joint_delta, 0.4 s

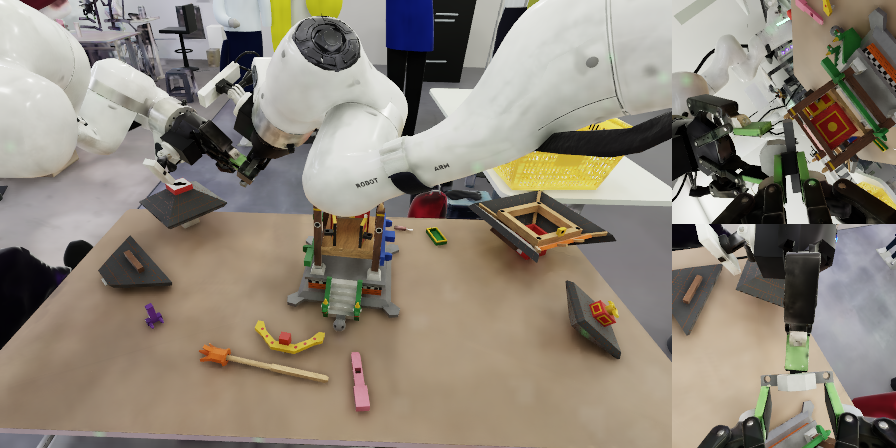R joints 32 14 17 -103 -39 158 11, 515 172 275, 59 40 -70, 79 -43 43, 52. L joints -9 31 18 -84 -67 60 -117, 544 205 258, -50 -83 -23, 46 -3 -89, 15. Camera -101 18 577, 82 1 -57, 3 -100 2

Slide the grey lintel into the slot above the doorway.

R502512497509493505504501 L500500500500500500500485
